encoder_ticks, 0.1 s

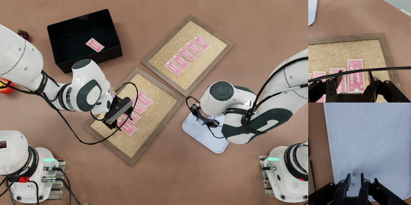R joints 36 10 21 -157 -18 167 115, 183 -188 27, 0 0 -100, -65 -76 0, 29. L joints 10 21 -62 -154 -35 162 118, 167 156 46, -38 -32 -87, -70 71 4, 65. Camera -91 12 1038, 34 1 -94, 0 -100 -1
2458,2163,2283,256,1848,3950,3351,29,2157,2292,1347,291,1654,3893,3391,65

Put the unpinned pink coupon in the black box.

2458,2163,2283,256,1848,3950,3351,29,1742,2159,1628,287,1965,3930,2956,65
